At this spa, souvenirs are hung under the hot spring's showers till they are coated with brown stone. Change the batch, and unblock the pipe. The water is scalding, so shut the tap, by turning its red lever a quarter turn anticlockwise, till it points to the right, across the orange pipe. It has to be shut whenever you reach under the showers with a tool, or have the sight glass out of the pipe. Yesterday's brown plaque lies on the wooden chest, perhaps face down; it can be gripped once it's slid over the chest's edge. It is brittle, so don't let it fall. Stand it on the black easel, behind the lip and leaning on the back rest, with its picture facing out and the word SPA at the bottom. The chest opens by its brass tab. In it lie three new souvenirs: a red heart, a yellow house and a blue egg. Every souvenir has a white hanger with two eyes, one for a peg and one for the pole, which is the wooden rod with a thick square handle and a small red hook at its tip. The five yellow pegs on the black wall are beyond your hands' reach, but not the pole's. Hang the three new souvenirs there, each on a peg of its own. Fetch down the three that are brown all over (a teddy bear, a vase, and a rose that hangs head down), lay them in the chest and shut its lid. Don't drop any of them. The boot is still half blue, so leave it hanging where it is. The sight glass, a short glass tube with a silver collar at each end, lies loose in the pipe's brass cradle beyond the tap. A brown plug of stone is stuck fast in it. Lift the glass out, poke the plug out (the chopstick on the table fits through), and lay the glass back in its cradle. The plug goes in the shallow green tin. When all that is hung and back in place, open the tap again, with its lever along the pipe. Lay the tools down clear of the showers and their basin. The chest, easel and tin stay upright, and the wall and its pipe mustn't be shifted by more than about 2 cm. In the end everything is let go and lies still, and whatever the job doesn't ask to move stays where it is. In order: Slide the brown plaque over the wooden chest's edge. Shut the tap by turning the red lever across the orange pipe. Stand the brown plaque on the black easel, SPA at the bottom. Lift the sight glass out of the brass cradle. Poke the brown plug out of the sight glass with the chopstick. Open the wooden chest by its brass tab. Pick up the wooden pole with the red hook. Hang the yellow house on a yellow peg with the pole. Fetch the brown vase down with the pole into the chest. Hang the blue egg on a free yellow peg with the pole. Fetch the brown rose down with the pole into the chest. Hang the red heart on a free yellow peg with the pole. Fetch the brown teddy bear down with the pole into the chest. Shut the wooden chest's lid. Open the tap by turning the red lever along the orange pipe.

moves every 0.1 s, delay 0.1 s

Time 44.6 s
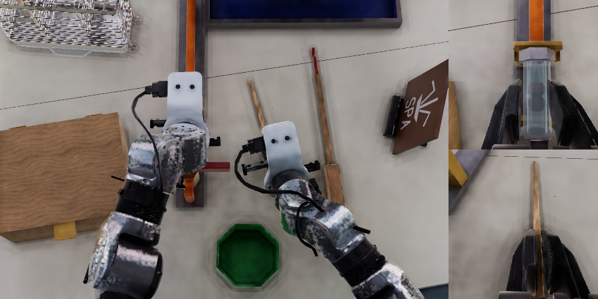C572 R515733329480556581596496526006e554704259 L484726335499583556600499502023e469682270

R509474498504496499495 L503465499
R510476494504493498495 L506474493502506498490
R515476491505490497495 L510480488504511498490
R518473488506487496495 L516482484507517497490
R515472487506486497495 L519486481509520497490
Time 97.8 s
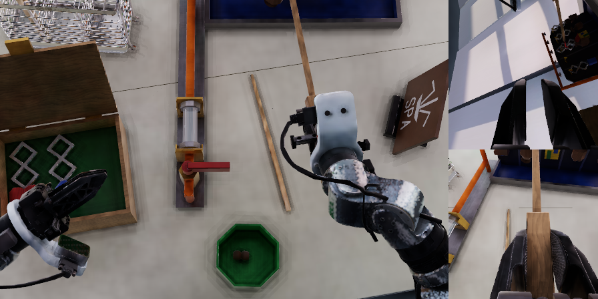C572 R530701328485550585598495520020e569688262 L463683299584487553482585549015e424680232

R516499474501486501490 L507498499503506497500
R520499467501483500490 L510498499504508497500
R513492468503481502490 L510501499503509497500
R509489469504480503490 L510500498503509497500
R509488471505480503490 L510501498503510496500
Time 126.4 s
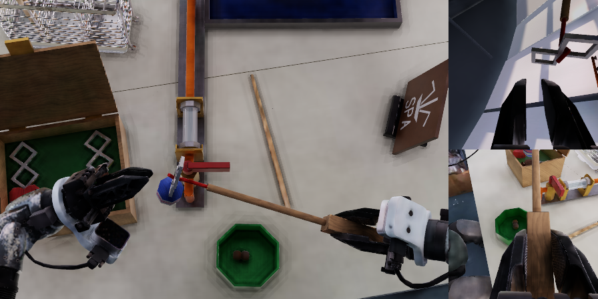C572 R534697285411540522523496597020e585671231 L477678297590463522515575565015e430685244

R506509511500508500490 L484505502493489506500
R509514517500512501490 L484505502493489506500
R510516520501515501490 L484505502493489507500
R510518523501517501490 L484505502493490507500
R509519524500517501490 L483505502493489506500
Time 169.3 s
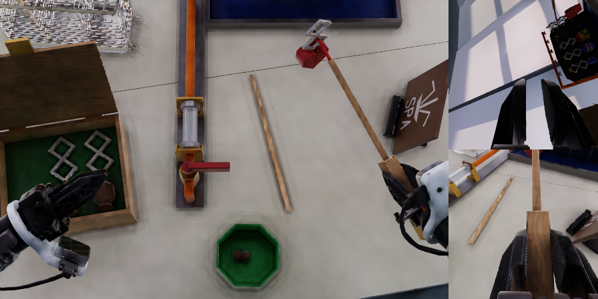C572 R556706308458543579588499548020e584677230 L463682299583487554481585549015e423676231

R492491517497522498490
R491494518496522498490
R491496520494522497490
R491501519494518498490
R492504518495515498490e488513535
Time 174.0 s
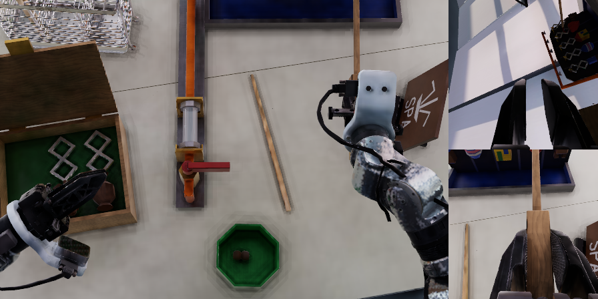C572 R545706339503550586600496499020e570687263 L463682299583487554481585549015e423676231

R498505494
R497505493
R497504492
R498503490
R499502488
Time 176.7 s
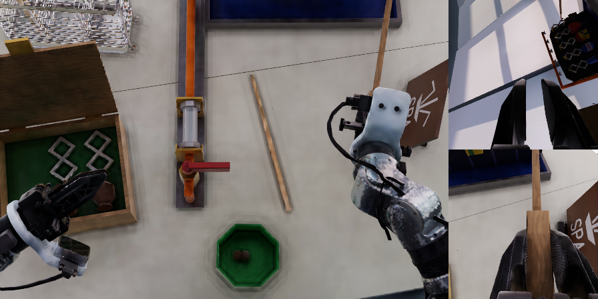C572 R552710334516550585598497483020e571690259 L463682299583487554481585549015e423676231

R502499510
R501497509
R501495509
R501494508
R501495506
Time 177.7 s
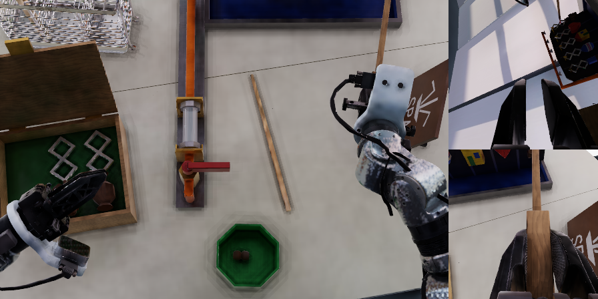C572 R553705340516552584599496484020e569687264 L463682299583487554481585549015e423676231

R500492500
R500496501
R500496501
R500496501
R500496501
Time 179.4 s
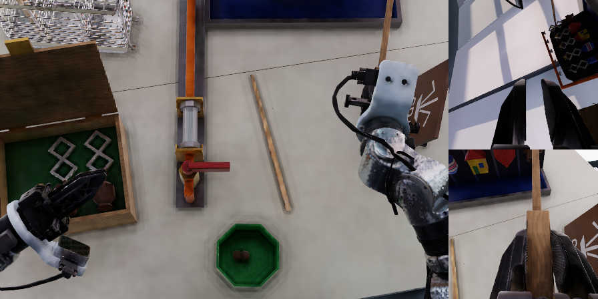C572 R552701339516550585599496484020e570685264 L463682299583487554481585549015e423676231

R499497492
R499499490
R498499489
R498501486
R497501484
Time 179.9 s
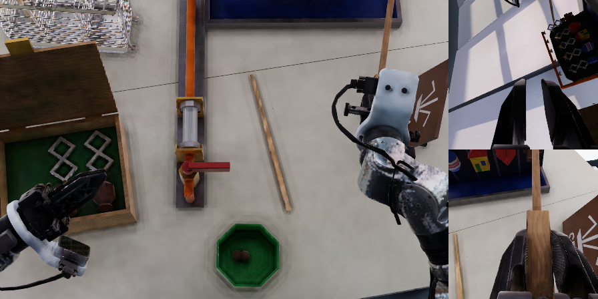C572 R552700335516550585599496484020e572685261 L463682299583487554481585549015e423676231

R506502476500496500490
R514501470501492500490
R513497476502492500490e517499470
R505494476502488502490e514499468 L504499499501503499500
R506495471502486502490 L507498499503507497500
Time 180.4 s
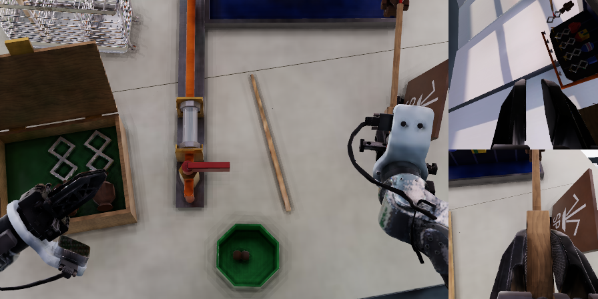C572 R556701324510552585600495491020e578685249 L463682299583487554481585549015e424677232

R508498463501482500490 L510498498504509497500
R501492465504479501490 L511501498504510497500
R498487469506478501490 L511501497503510497500
R498489470505478501490 L512500498503510497500
R499492471504478500490 L511500498503510497500
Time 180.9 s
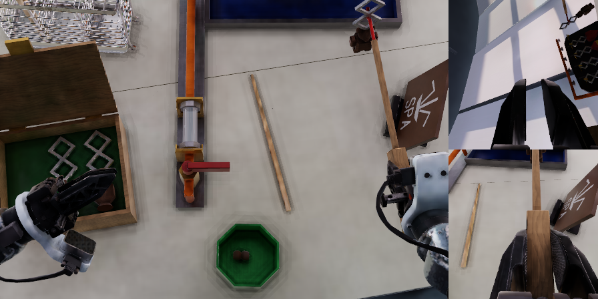C572 R557701308484551585598498520020e582682231 L467681298588479542492582556015e425679236

R500494473503479500490 L511500498504510497500
R499496475503480500490 L511501498504510497500
R498496476502479500490 L511500497504510498500
R497498478502479500490 L512500497504510497500
R497500479501480501490 L512500497504510497500
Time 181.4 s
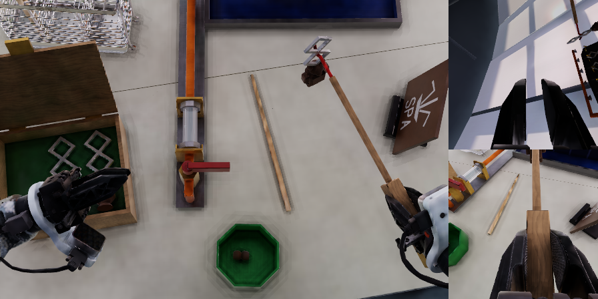C572 R554698296456547576586497551020e581681219 L471679297592472528505578562015e428681242

R496501482501481501490 L512500498504510497500
R494502482500480501490 L511499498504510498500
R492503484499480500490 L512500498504511498500
R489504484499479500490 L512500498503511498500
R487504486499480501490 L509501498502507499500
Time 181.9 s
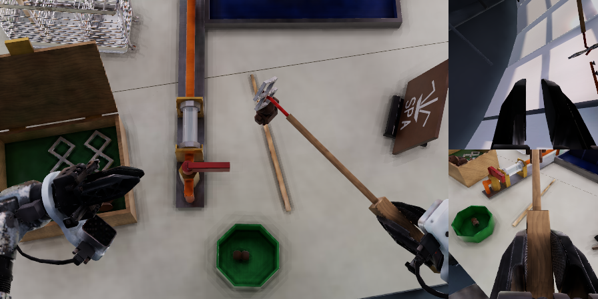C572 R549696290433544560565495576020e581679218 L476678296593465513518573565015e431683248

R485504488499480501490 L505501499501504500500
R483504489498481501490 L503501499
R484505491497483501490 L503501499
R487505492497487501490 L504500499
R490505494497490501490 L504500499
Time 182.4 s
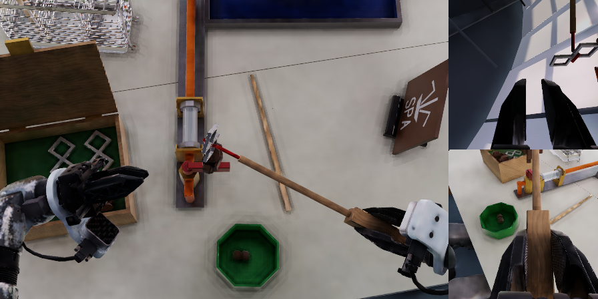C572 R541695287417542538538493592020e583679225 L476678296593464510521573565015e432683250

R492506494497493501490 L504500499
R493505496497494500490 L503500499
R494505496497495500490
R494505496497495501490
R494504496497495501490
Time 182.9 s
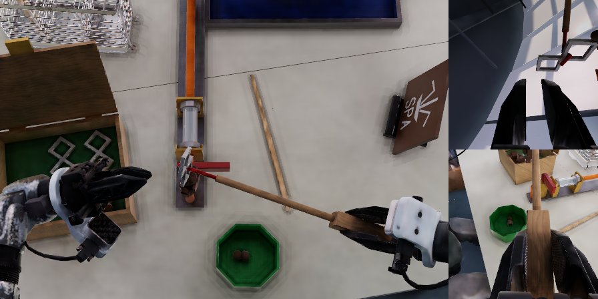C572 R536695286413542527526493596020e583678229 L477678296593464508522573565015e432683250

R496504497497496501490
R499504497497498501490
R501505498497500501490
R502504498497501501490
R502504499497501501490
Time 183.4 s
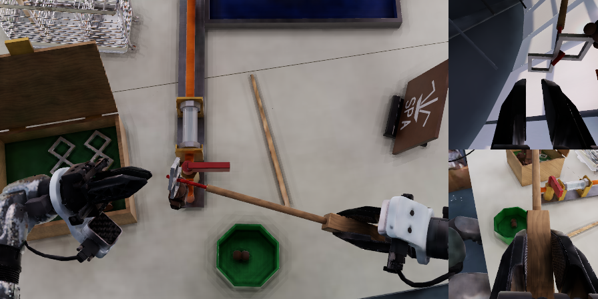C572 R534696285412542522521493597020e584678231 L477678296593464508522572565015e432683250

R502504499497501501490
R502503499
R501501499
hold
hold
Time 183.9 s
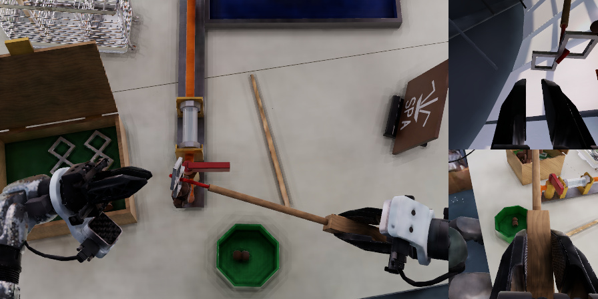C572 R535696285412542522522495597020e584678231 L477678296593464508522572565015e432683250

hold
hold
L507498500
L512496501
L514494501
L511494501
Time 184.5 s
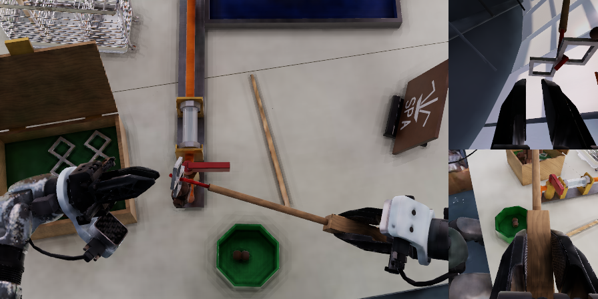C572 R535696285412541522522496597020e584678231 L480678296594466508521573565015e433683250

L508495500
L507495500
L507495501
L507495501
L506495501
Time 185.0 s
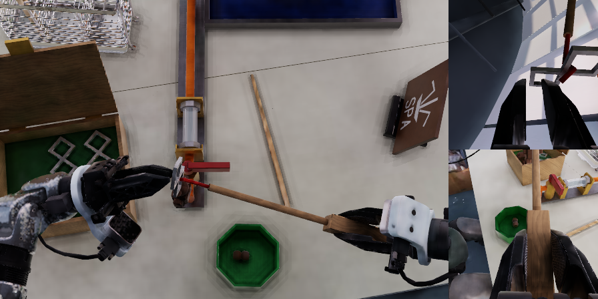C572 R535696285412541522522496597020e584678231 L485677296594466508521573565015e433684251

L504495501
L502497501
L500497500
L499497500
L499498500
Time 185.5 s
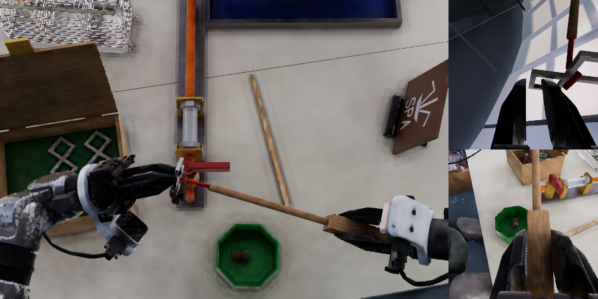C572 R535696285412541522522496597020e584678231 L486676296594465508521573565015e433684251

L498498500
L498499500
hold
hold
hold
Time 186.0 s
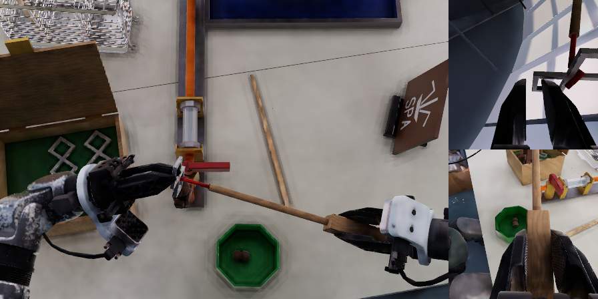C572 R535696285412541522522496597020e584678231 L486675296593464508522573565015e433684251

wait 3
L500500500500499500484
L500500500500499500484
L500500501500499500495
L500500501
hold
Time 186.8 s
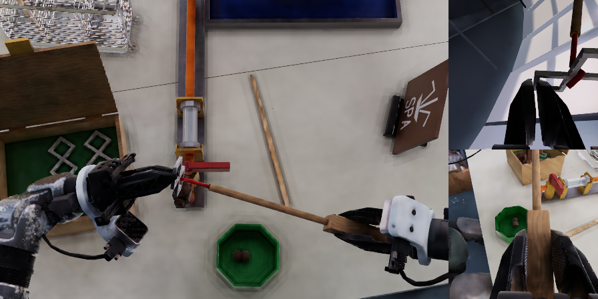C572 R535696285412541522522496597020e584678231 L486675296593464509522572565004e433684250

hold
R500503500
R501506500
R501509500
R502510501
R507511500
R512511499
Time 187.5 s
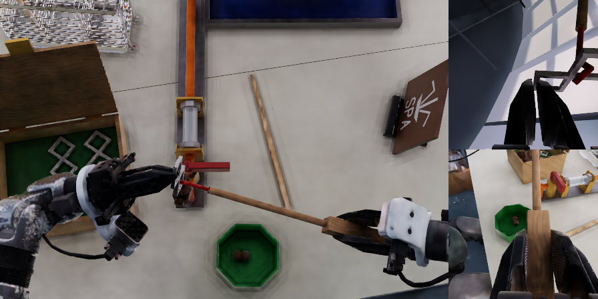C572 R535699285411541521522496598020e583679230 L486675296593464509521573565004e433684250

R521512497501502499490
R528512496
R528510499500508498490 L494501503495495504496
R525509502499513497490 L488502506491490508496
R518509503498518497490 L484503506487488510496
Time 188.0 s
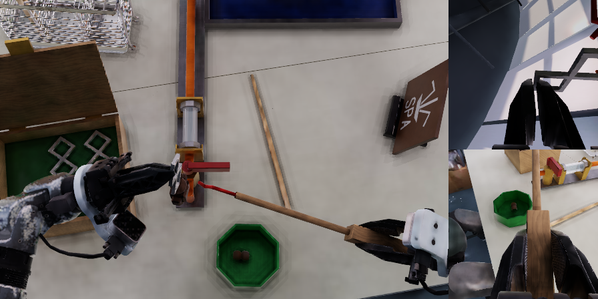C572 R544704283413542525527497596020e582681226 L484676298593467514516575564004e432683249

R514509506498520497490 L486503506487488509496
R509508506498521497490 L485503506486488509496
R507508508498521496490 L484504507486487510496
R504507508497521496490 L484504507486487510496
R503507510497522497490 L483505507486487510496
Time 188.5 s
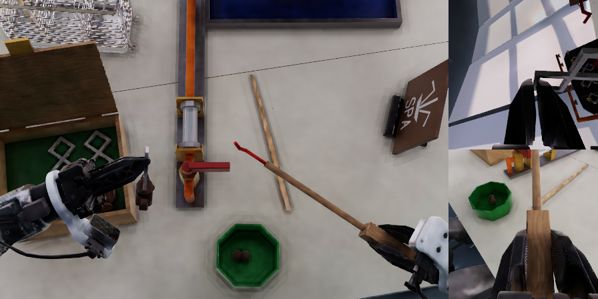C572 R549708285426547548554499584020e581680218 L476678302592489538490587549004e427678242

R501508511497522497490 L483506507486487509496
R499509511496522497490 L481506507487487509496
R497509513496522497490 L482506508487487510496
R495511513495522498490 L481508508486486510496
R493512515495522498490 L481509508486486510496
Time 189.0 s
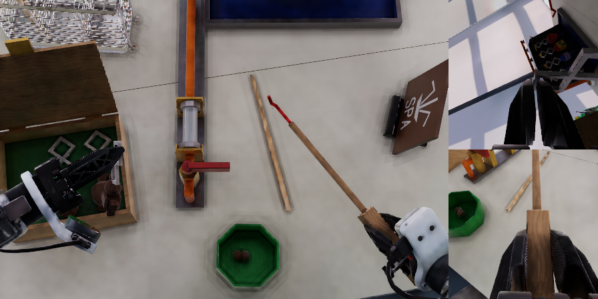C572 R549710291447552567578498562020e580682217 L468680306581512557467590528004e424672238

R492513515494522497490 L480510508486486510496
R491514517494522497490 L479510509486486510496
R489515517494522497490 L478512508486486510496
R489517519493522497490 L476514508486485510496
R488517522493521497490 L474515509486484511496
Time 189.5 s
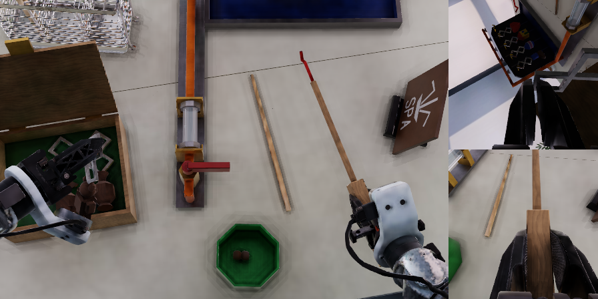C572 R545712302474555579594498533020e578690228 L460685310565537567449586502004e424668237

R491524519493518497490 L474515509486484511496
R492531514493514497490 L474515509486484511496
R496538507495508496490 L474517508486484510496
R500538505499504496490 L474518508485485510496
R501525502500501497490 L474518508485485510496
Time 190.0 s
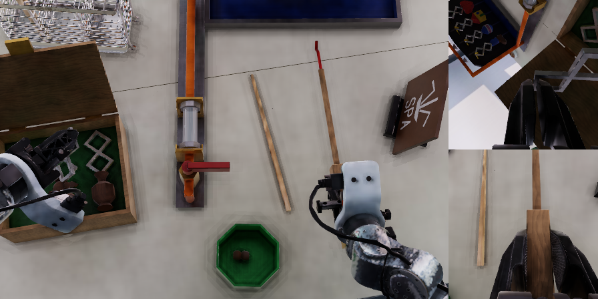C572 R540723309492562578599498512020e571700240 L449690314541560569437573474004e424666239

R500511502 L473518507486484511496
R498500502 L472520506486484511496
R497499501 L472519506486484511496
R497498501 L471518506486484512496
R498498501 L468519504485484513496
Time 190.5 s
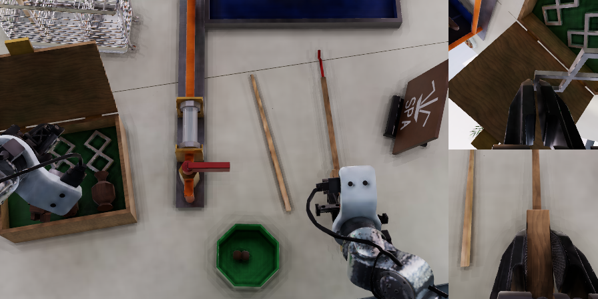C572 R541728309494563578599496511020e570701239 L440697318516577562436555447004e427666245

R498498501 L468519504486484513496
R498498500 L467519503485483513496
R498499500 L469519502486485512496
L472518501487486511496
L475514499490489509496
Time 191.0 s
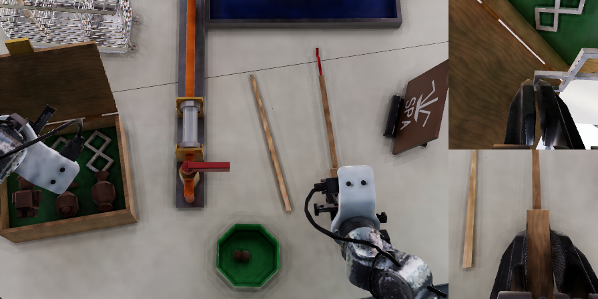C572 R541728309494562578599496511020e570701239 L430705321491588546442533425004e432666254

L482513498494493507496
L488512497497497505496
L493512498498499504496
L495511499498499503496
L496510500498499503496
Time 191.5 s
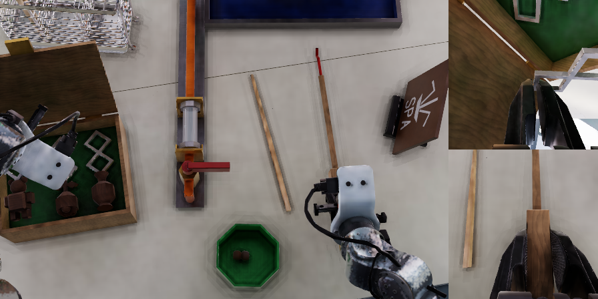C572 R541728309494562578599496511020e570701239 L425710320482590540447525419004e434667257

L495510499498499503496
L495511499498499503496
L495509499498499503496
L496506499
L496503498
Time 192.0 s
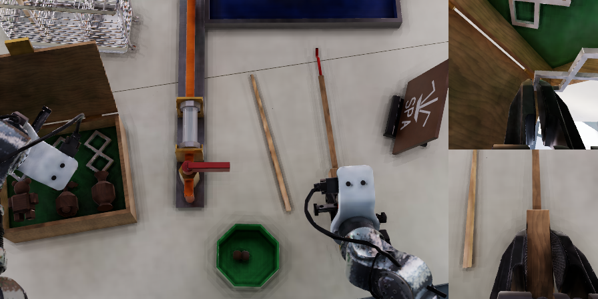C572 R541728309494562578599496511020e570701239 L424713321481590538447524418004e435668258

L496502498
L496502498
L496501498
L497501499
hold
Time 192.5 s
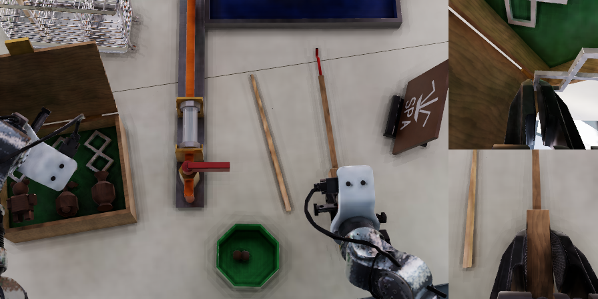C572 R541728309494562578599496511020e570701239 L424714321480590538447522418004e435669258

hold
hold
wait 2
R500505500 L501506501
R500510500 L501512501
R501509501 L501511500
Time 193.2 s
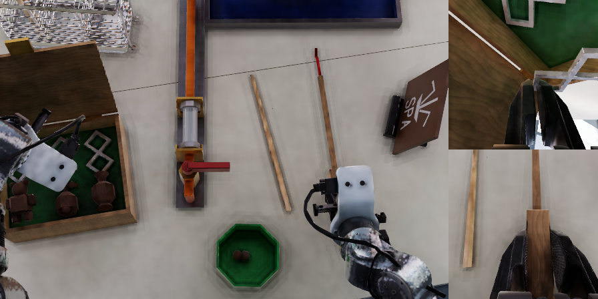C572 R540728309493562578599496512020e570701239 L424715321479590538447522418004e435669258

R502510500 L500512500
R501510500 L499511500
R501510500 L499512499
R501507500 L498508498
R502504500 L498508499
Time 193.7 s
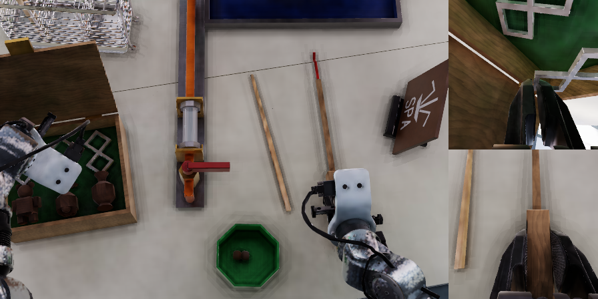C572 R540732310493562578599496512020e569702238 L424719321479590538447522418004e436671258

R501503500 L499509499
R501502499 L499511499
L498510498
L499506499
L498504499
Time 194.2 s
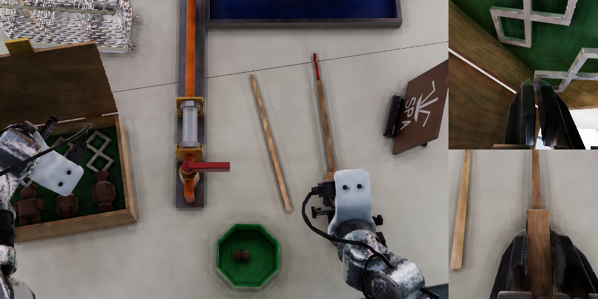C572 R541733310494562578599496511020e569702238 L424722321480590538446522419004e436672259

L499503499
L499502498
L499501499
L498502498
L499502498
hold
